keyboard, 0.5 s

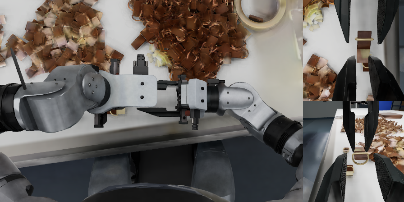R -35 641 54, -100 -3 2, 2 2 100, 32. L -64 635 55, 30 95 0, 0 0 -100, 14. Camera 715, -3 100 8, 100 3 0

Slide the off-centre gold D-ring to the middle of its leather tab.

R> a1 w1 x32 L> x14
